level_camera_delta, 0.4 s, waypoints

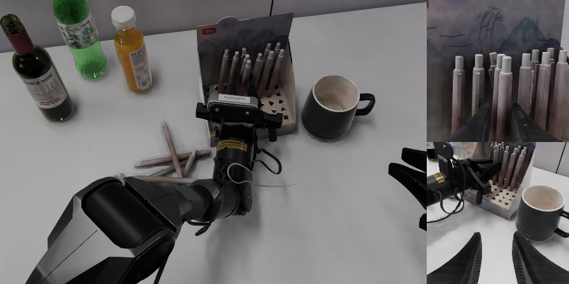R 264 528 268, -66 36 66, 70 1 71, 25. L 53 603 470, 13 -3 99, 99 4 -13, 17. Camera 697, 0 87 50, 100 0 0

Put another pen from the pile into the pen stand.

R500500500500500500499 L484498463482505495499
